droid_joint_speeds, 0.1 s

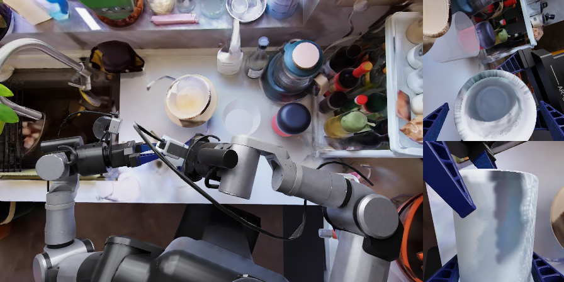R joints -92 -19 64 -96 -87 62 -86, 246 224 422, -14 61 -78, 99 5 -14, 68. L joints 27 40 36 -110 129 81 101, 247 279 442, 52 -83 -21, -17 -34 93, 103. Camera 285 108 1149, 4 7 -100, 35 -94 -5

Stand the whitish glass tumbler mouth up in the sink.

[0.00, 0.00, 0.00, 0.00, 0.00, 0.00, 0.00, 0.74, -0.01, -0.03, -0.06, -0.07, -0.05, -0.07, -0.02, 0.00]
